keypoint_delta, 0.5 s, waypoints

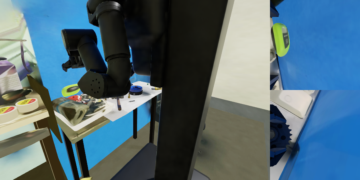R -86 319 1117, -57 81 10, 25 6 97, 55. L -362 144 742, -51 57 64, 77 -1 63, 107. Camera 393, 0 35 94, 100 0 0

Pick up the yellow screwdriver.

R549513541448445498450458506
